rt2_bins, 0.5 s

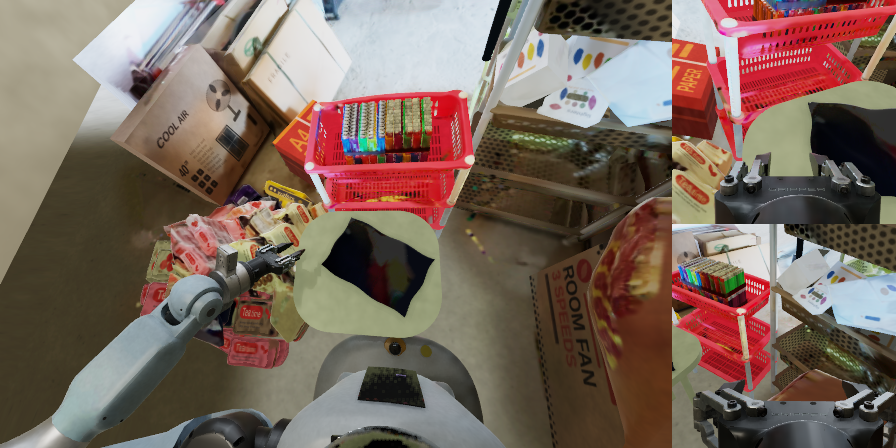R 297 -574 864, 71 38 -59, 49 -87 3, 104. L 378 264 614, 59 -40 -70, -46 -88 12, 43. Camera 163 -2 1330, 36 20 -91, 7 -98 -19

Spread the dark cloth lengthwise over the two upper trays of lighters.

0 128 128 128 128 128 128 0 136 112 118 129 132 128 153
